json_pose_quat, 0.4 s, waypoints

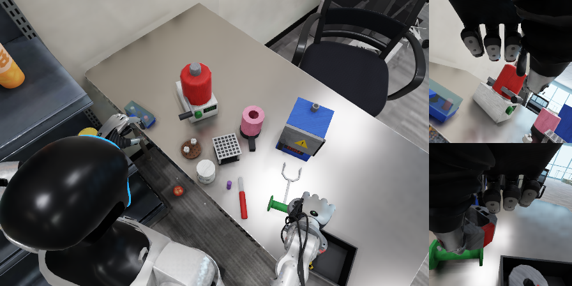R 206 -343 105, 10 24 -96, -91 42 1, 50, tips 6 -71 140, 7 -140 137, 15 -88 86, 26 -92 78, 38 -100 70. L 288 101 138, 32 -79 -52, 91 12 39, 19, tips 7 87 129, 6 122 129, 11 95 81, 26 99 78, 41 102 69. Camera 1 -184 781, 43 13 -89, 28 -96 0
{"right": {"position": [0.206, -0.343, 0.105], "rotation": [0.111, -0.533, 0.835, 0.075], "gripper": 0.050, "thumb": [0.006, -0.071, 0.140], "index": [0.007, -0.140, 0.137], "middle": [0.015, -0.088, 0.086], "ring": [0.026, -0.092, 0.078], "little": [0.038, -0.100, 0.070]}, "left": {"position": [0.288, 0.101, 0.138], "rotation": [0.460, 0.641, 0.590, -0.171], "gripper": 0.019, "thumb": [0.007, 0.087, 0.129], "index": [0.006, 0.122, 0.129], "middle": [0.011, 0.095, 0.081], "ring": [0.026, 0.099, 0.078], "little": [0.041, 0.102, 0.069]}}

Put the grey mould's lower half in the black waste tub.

{"right": {"position": [0.129, -0.457, 0.099], "rotation": [0.125, -0.369, 0.920, 0.052], "gripper": 0.036}, "left": {"gripper": 0.021, "thumb": [0.007, 0.088, 0.129]}}
